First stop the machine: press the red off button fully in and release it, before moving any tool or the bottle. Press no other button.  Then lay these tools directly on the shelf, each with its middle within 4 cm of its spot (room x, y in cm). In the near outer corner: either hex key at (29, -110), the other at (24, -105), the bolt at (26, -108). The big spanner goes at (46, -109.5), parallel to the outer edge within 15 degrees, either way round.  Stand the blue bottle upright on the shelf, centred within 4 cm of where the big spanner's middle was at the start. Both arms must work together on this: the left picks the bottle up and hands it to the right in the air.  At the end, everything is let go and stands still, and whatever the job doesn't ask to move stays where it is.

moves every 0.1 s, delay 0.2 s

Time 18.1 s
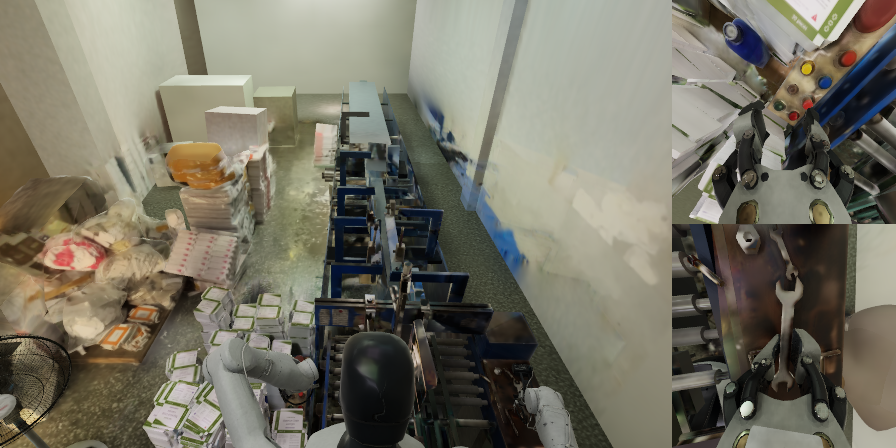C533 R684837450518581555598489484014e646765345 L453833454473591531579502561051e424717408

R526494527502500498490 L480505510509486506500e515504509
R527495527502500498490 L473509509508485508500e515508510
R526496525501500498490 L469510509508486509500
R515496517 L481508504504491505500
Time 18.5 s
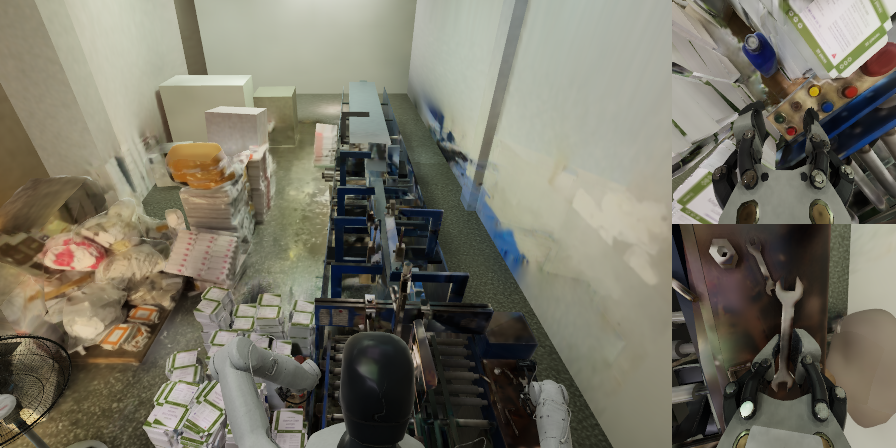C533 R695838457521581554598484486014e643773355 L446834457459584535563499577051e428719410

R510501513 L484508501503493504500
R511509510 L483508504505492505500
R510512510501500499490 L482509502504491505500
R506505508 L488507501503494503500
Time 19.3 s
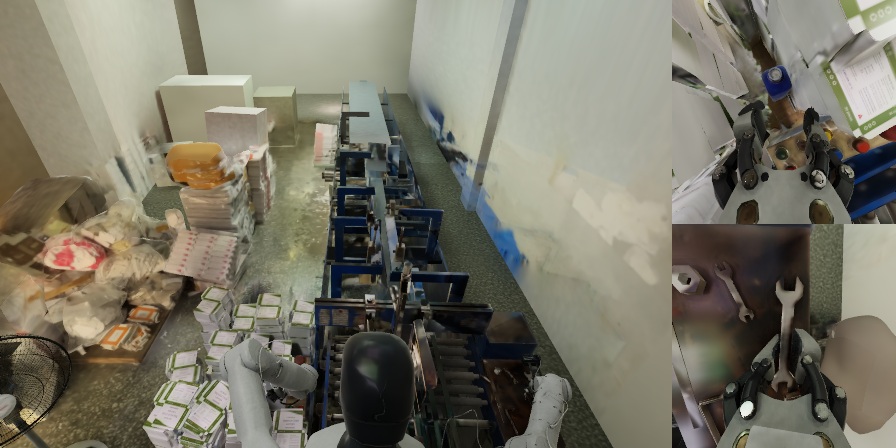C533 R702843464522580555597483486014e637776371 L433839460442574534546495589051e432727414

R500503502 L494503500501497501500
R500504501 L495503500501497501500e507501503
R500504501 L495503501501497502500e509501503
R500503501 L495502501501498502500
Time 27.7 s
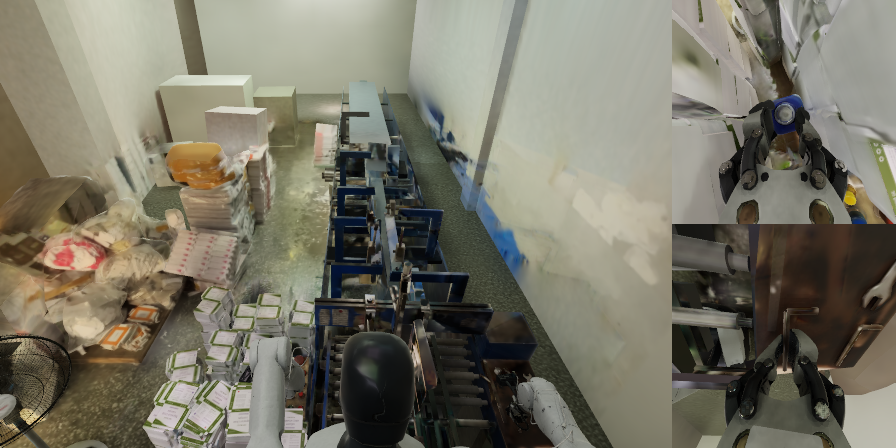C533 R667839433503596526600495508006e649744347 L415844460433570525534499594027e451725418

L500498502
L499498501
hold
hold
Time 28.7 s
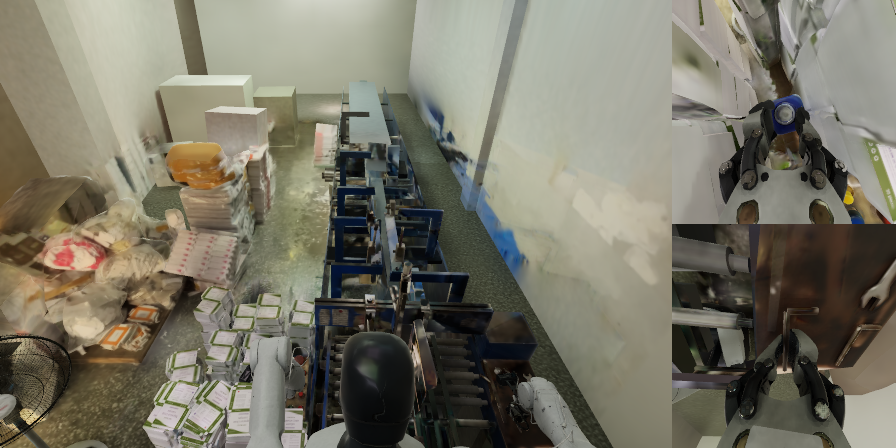C533 R668839432502596527600496507006e648742347 L415843460433569525534498594027e451724418

R528501479500507499494
R520501485499504499494
R515505489499504499494
R512508491500504500494
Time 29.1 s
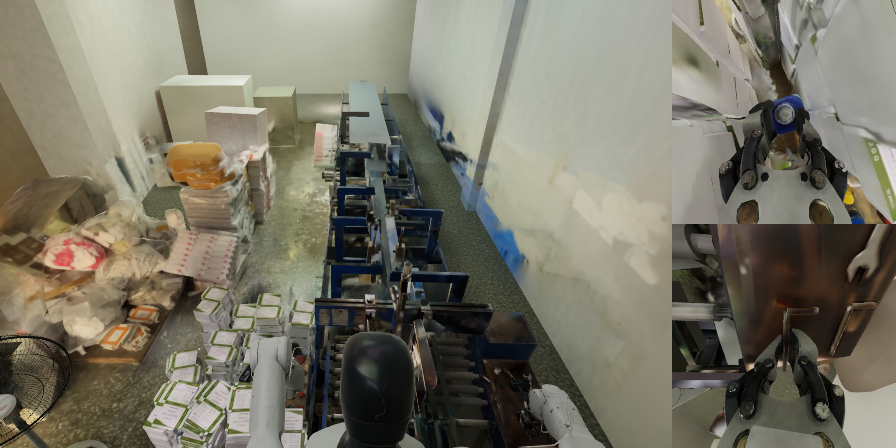C533 R677839425505596526600495499006e648736347 L415843460433569525534498594027e451724418

R513509489500504500494
R510508491
R506508495
R502508498
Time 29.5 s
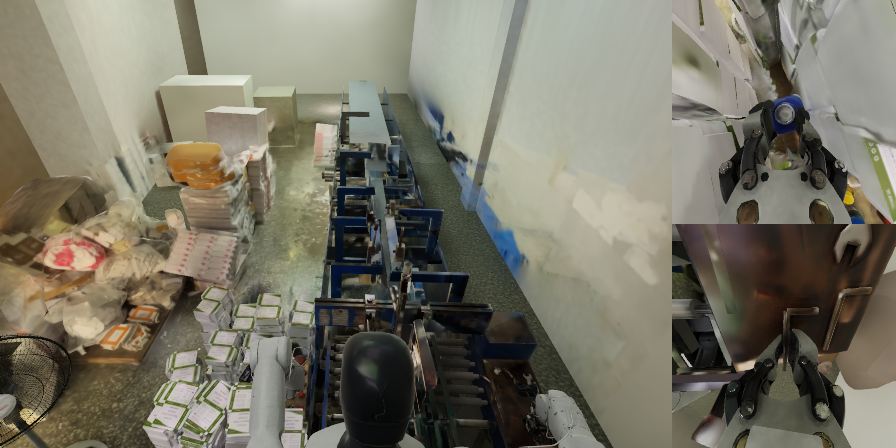C533 R681842422506596527600495494006e648737347 L415843460433569525534498594027e451724418

R501509499
R502508499
R501508499
R501508498
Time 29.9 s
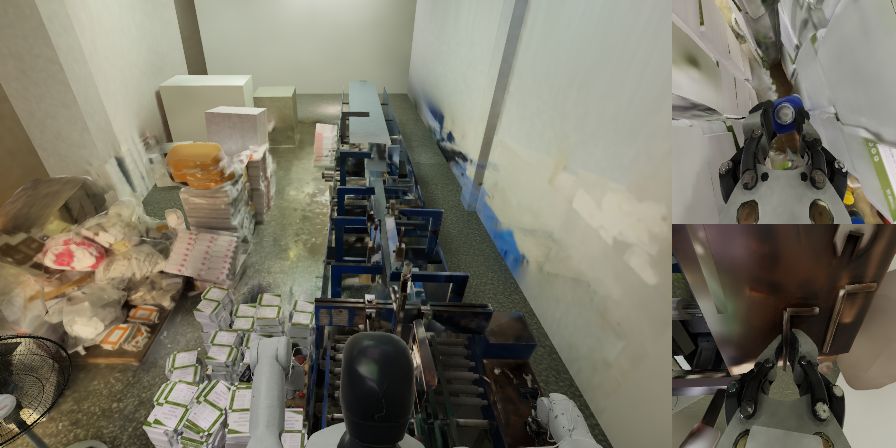C533 R682845422506596527600495494006e648739347 L415843460433569525534498594027e451724418

R501506498
R501503499
hold
hold
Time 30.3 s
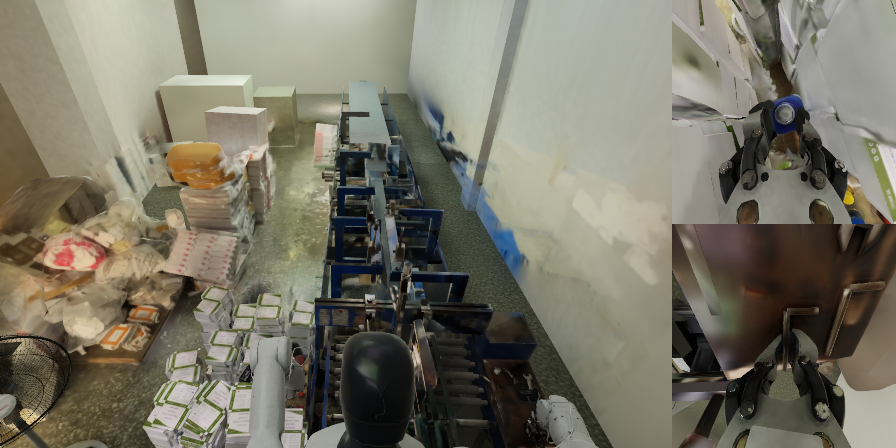C533 R682847422506596527600495494006e648741347 L415843460433569525534498594027e451724418

R501502498
R501502498
hold
hold
hold
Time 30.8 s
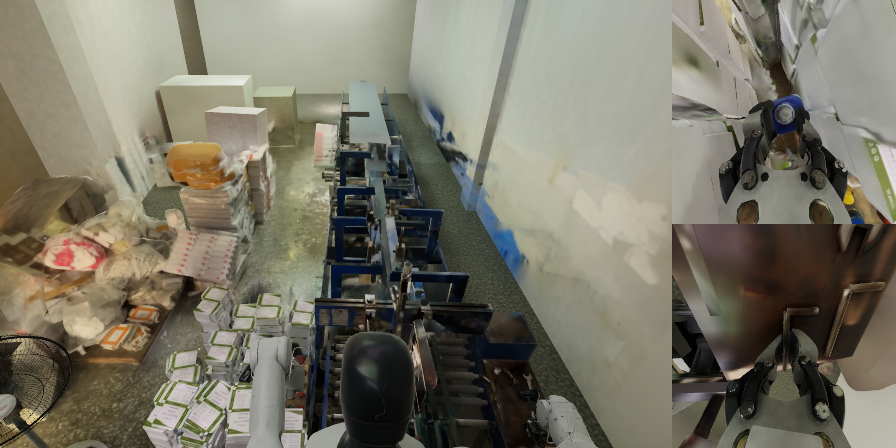C533 R682847421506596527600495494006e649741347 L415843460433569525534498594027e451723418

hold
R500499500500501500518 L502487500
R500499500500501500518 L504473500
R499488499500500500515 L505465502500501500490
R498478497 L506464502
R497473507500496498496 L506464501e493470486
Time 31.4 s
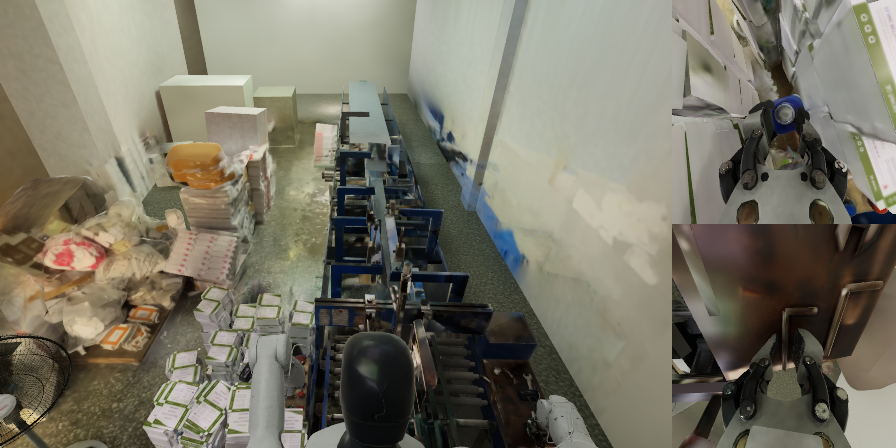C533 R682846421506596526600496493023e648740347 L415835460432569525534499594027e451717415

R493476515501493498500 L507464502500501499490e491471485
R487485525502489498500 L507465502
R487493530502487497500 L508465502
R485499532502487498500 L508464501501501500490
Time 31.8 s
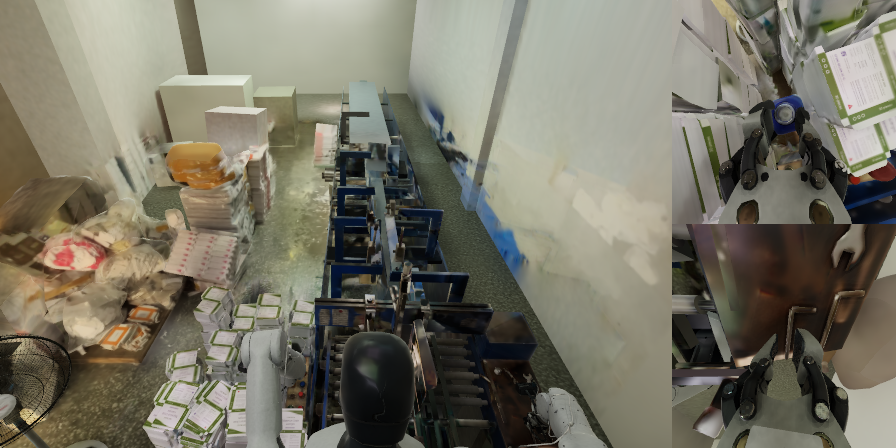C533 R680837426507596527600492503020e648736348 L417821460433569525535500594027e449706410

R485500531501488498500 L508464501501502500490
R485499532502488498500 L509464501
R485501530501487497500 L510464502500502499490
R485503528499486496500 L511465502500505499490
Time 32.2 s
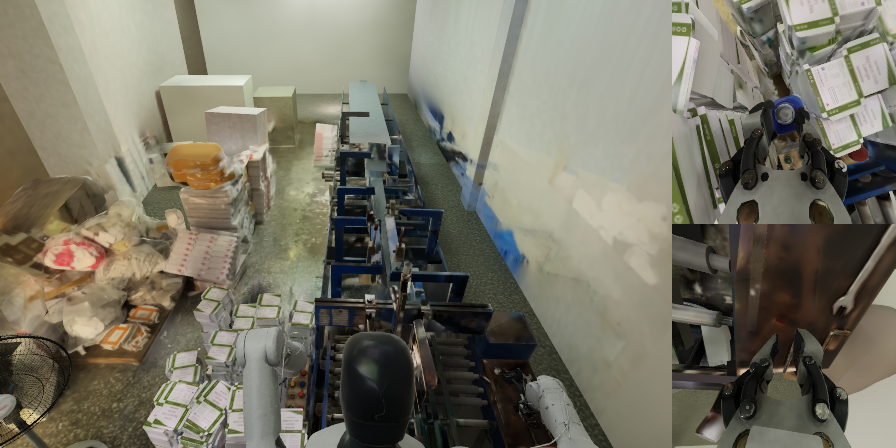C533 R674836439504595531597489521020e648741352 L419807459433569526536500593027e449696402

R486502527500486496500 L512465502501509500490
R486501529500487497500 L513465501501511500490
R487500529500487497500 L513465500500512499490
R487500531501487496500 L514465500500512499490
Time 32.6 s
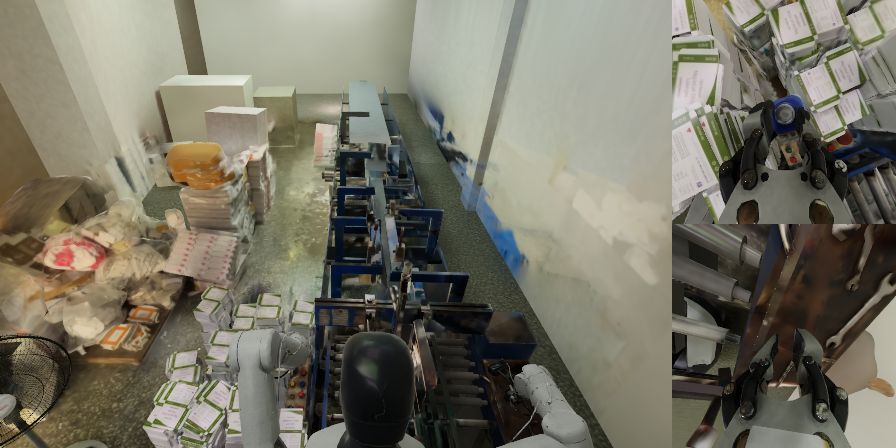C533 R668836450502595532591484539020e644736365 L423793460436569533546500589027e447687393

R487500530501487496500 L515466500501512499490
R487500528501487497500 L515469500501512499490
R489500524501489497500 L513473500501510499490
R492501519500492498500 L511478500501508500490e504489478
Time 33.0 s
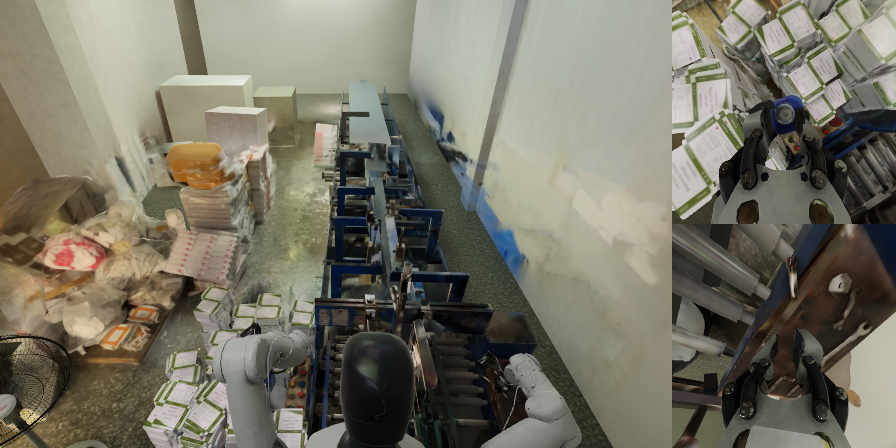C533 R662835462500594534581480556020e640735376 L428780459443570543561501580027e444680381

R495501511500496499500 L507487501501505500490e513491486
R497500509501497499500 L504489501500503501490
R496500509501496499500 L503489500500503500490
R495499510500496499500 L505488501501504500490
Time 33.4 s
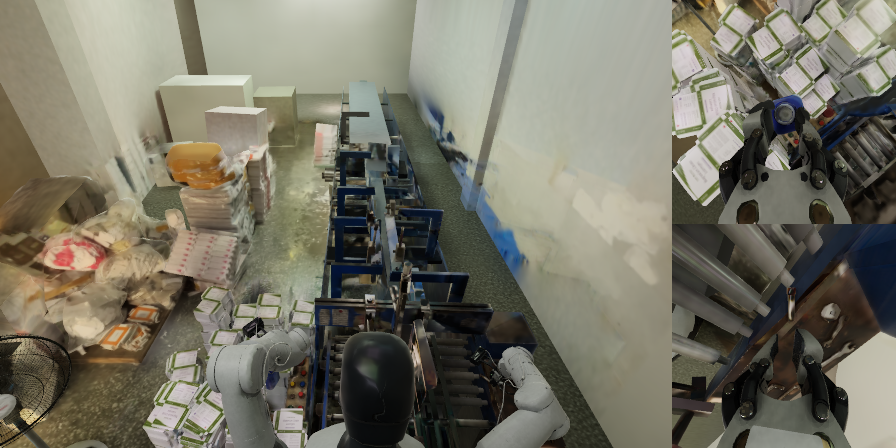C533 R660836467499594535576478562020e637735382 L430774459446570547566500575027e444676374

R496499509500497499500 L506490501501504500490e512494488
R497499507 L505493500500503500490e517494490
R497500506501498500500 L502492501500502501490
R497500506501498500500 L502493501500502500490
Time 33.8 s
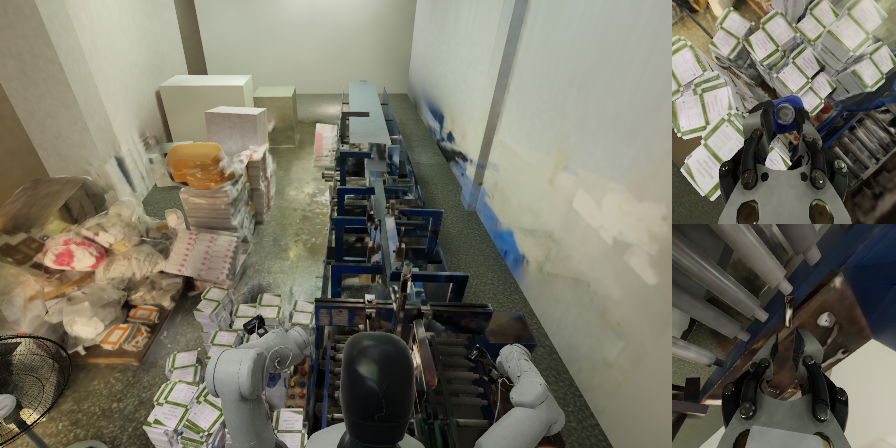C533 R659835470499594534573477565020e635736384 L432771459449570550570500571027e445675370

R497499505500498499500 L503494501
R496499505500498499500 L503494501501502500490e512497492
R497499505 L503495501e515497493
R499500503 L500496501
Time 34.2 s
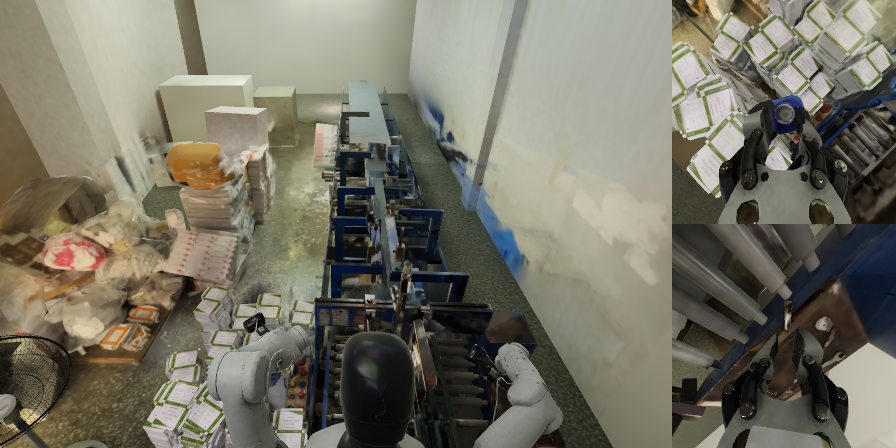C533 R658835472499594535571476567020e634736385 L433769459451570551572499570027e447674368

R499500502
R499500501
R498499502
R498499502
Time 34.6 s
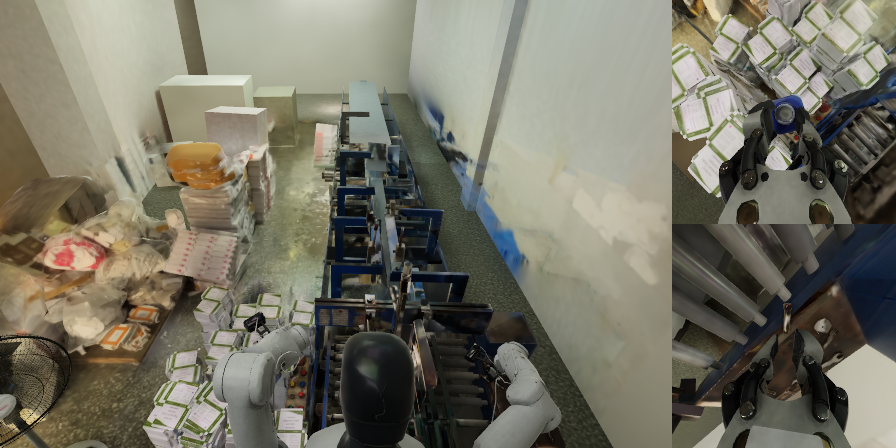C533 R658835472499594535570476567020e633738388 L433768459450570552572500569027e450673367

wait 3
R500510505497501500500
R501521509493503499500
R502524507495502499500
R502521504
R503515501
R500510502
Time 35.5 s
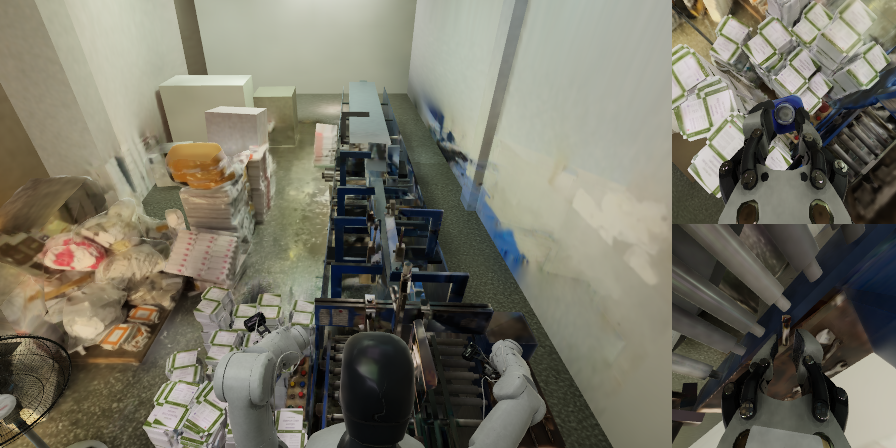C533 R658843475500595530572479566020e628743394 L433768459450570552572500569027e450673367

R500505501499500499494
R501503500499500500494
R501501500500500500482
R501502499500501500485
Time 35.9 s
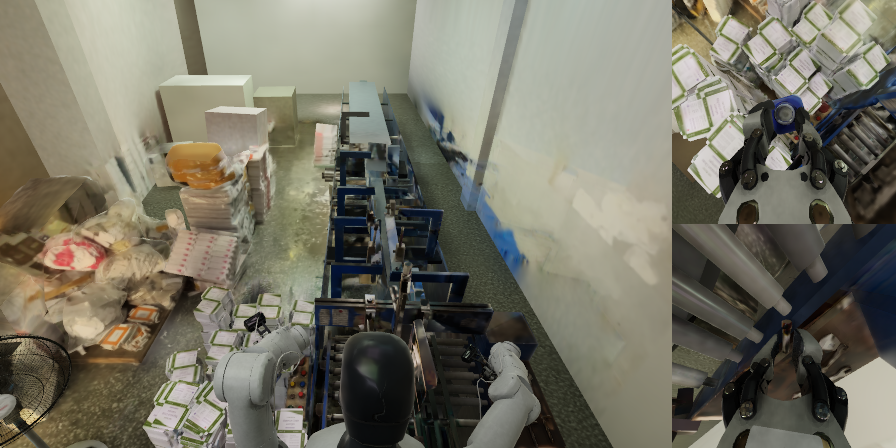C533 R657845476500596529572480567015e627746395 L433768459450570552572500569027e450673367

R500501499500500500492
R501501499500500500492e497498503
R501496499500500500492e498493502
R501491498
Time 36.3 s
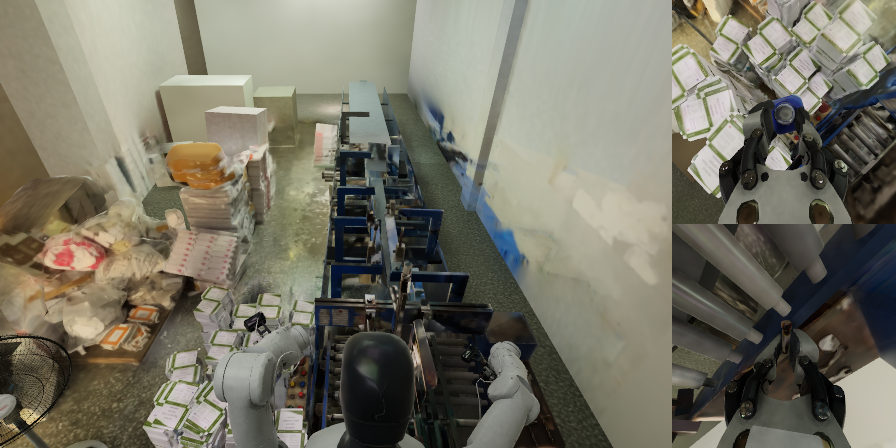C533 R658845476499595530572480566009e627745395 L433768459450570552572500569027e450673367

R501479500
R502471500
R502479501
R502492500
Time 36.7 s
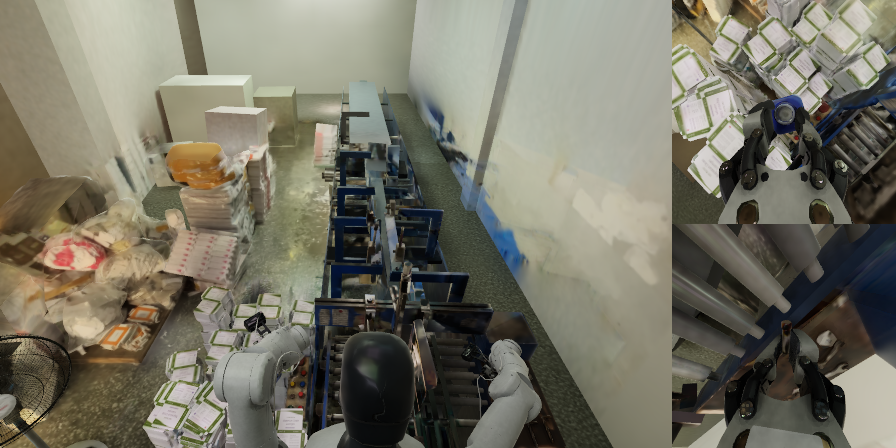C533 R657839476500596529572480566009e627742395 L433768459450570552572500569027e450673367

R502500498
R502500498
R502500498
R502500499
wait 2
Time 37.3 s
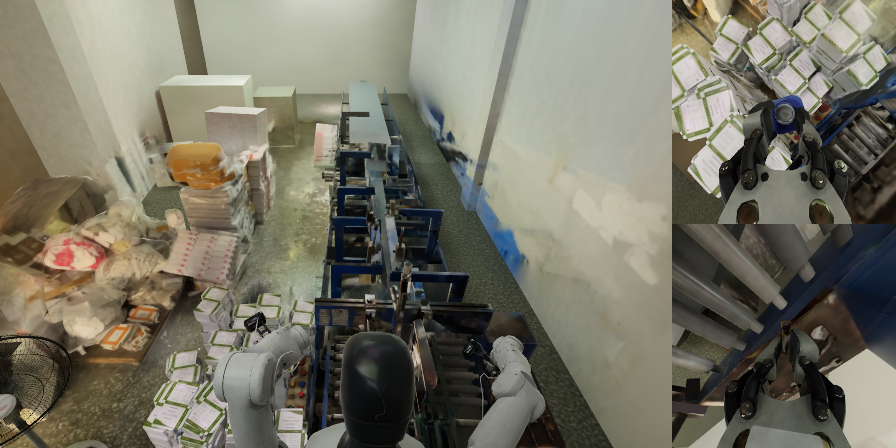C533 R657837476500595530572480566009e628739394 L433768459450570552572500569027e450673367

hold
hold
R505501489499504500492
R511501479500508500492
R515500473500511500492
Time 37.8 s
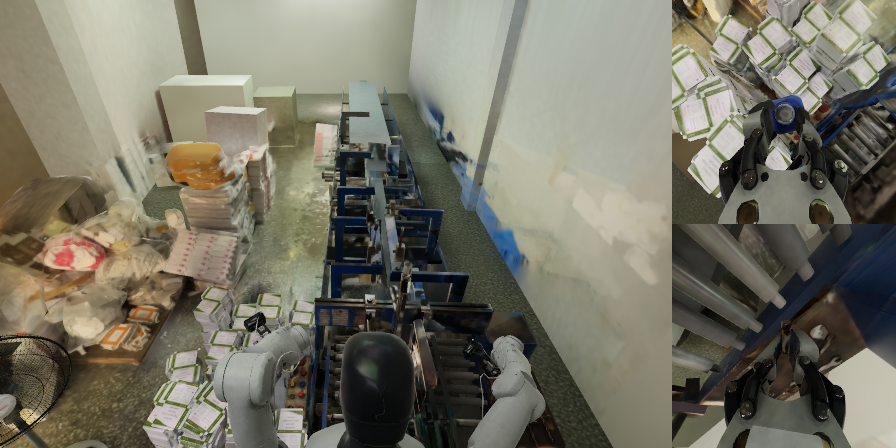C533 R658837475501596529573480565009e629738392 L433768459450570552572500569027e450673367

R515499471500511501492
R514499471501511501492
R516499471501512500492
R514499471500512501492
